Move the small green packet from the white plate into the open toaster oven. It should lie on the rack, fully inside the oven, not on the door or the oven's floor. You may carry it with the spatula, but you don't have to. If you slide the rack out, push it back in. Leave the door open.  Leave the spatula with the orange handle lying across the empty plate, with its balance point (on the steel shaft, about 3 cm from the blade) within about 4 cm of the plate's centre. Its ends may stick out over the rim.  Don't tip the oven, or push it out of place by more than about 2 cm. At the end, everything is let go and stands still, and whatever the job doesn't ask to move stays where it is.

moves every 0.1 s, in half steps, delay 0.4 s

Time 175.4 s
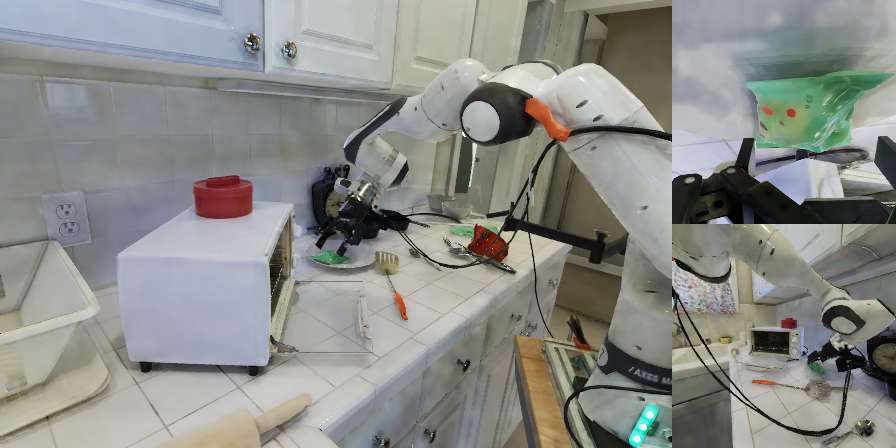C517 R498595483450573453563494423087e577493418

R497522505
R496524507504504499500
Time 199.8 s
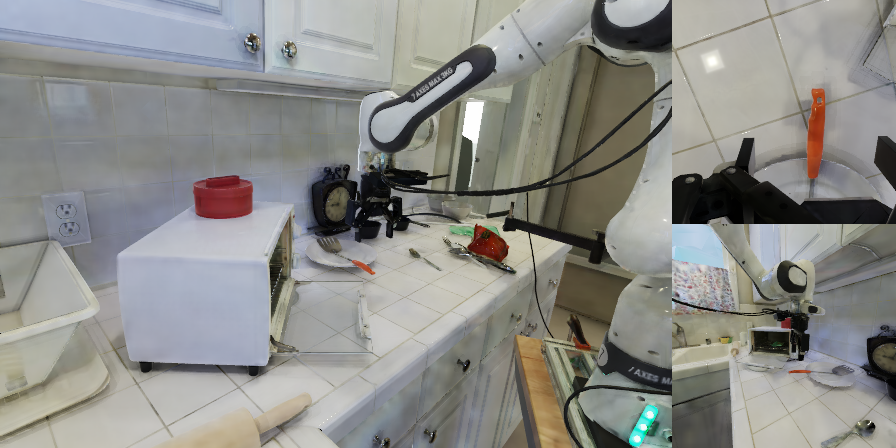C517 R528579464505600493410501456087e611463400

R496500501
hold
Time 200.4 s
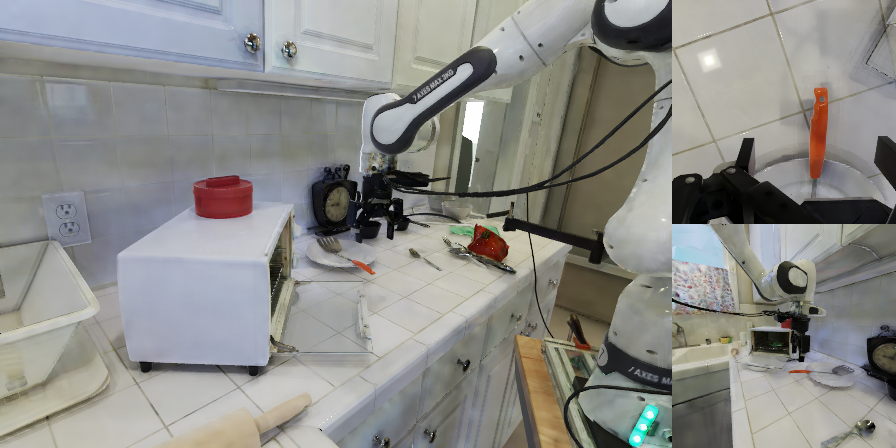C517 R528579464503600493410500456087e611463400

hold
hold
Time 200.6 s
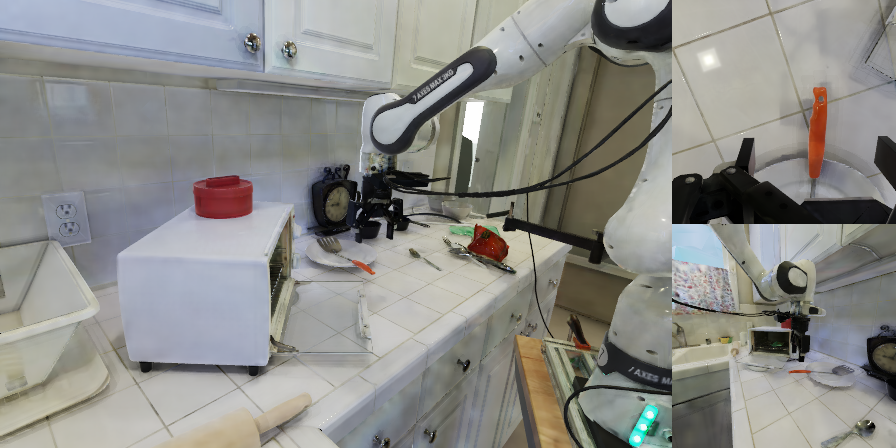C517 R528579464503600493410500456087e611463400

hold
hold
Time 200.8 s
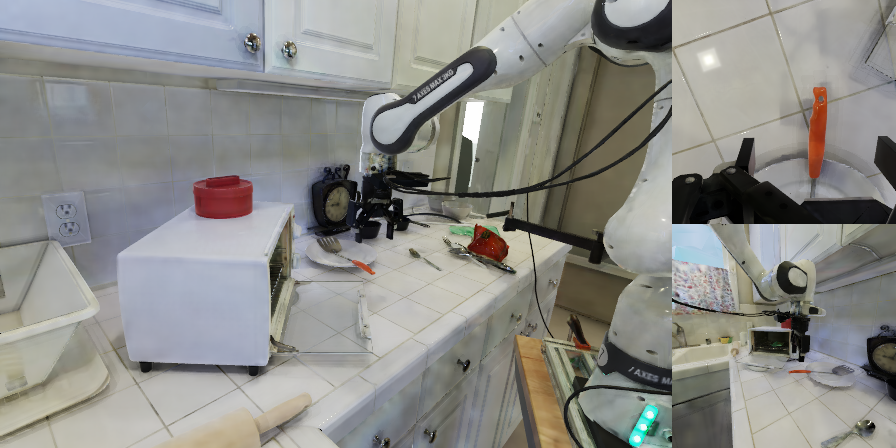C517 R528579464503600493410500456087e611463400

hold
hold
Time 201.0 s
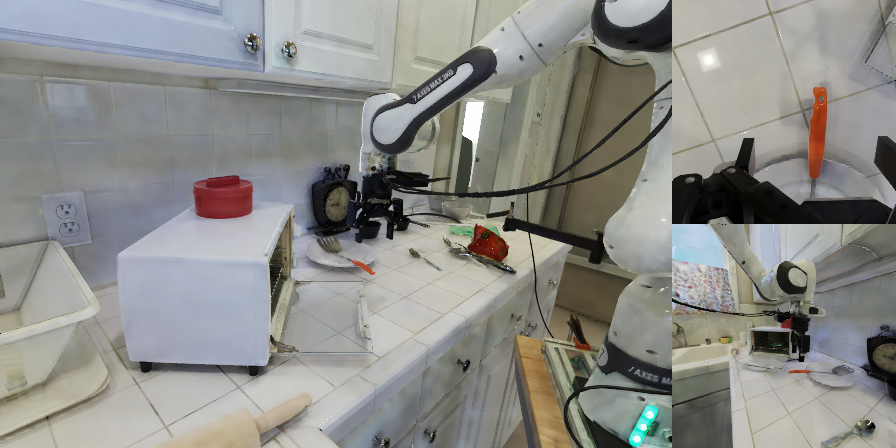C517 R528579464503600493410500456087e611463400

hold
hold
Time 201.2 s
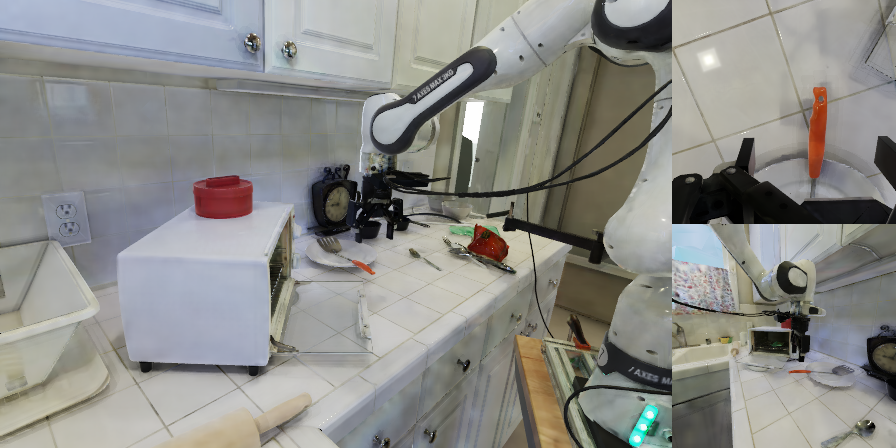C517 R528579464503600493410500456087e611463400

hold
hold
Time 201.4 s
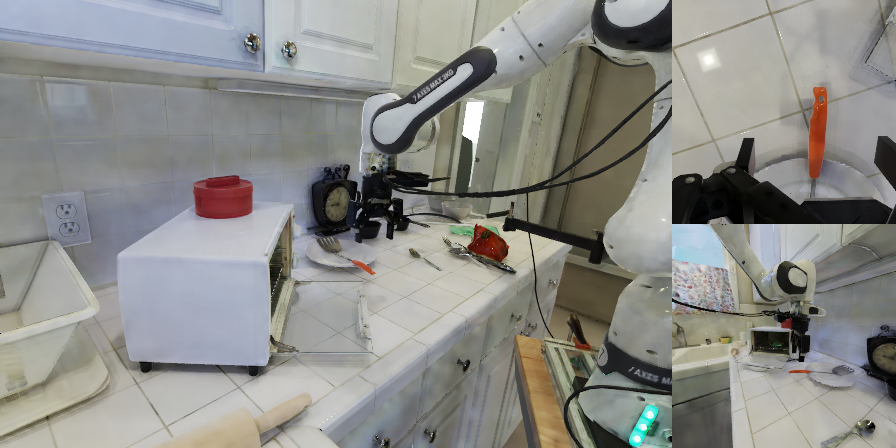C517 R528579464503600493410500456087e611463400

done
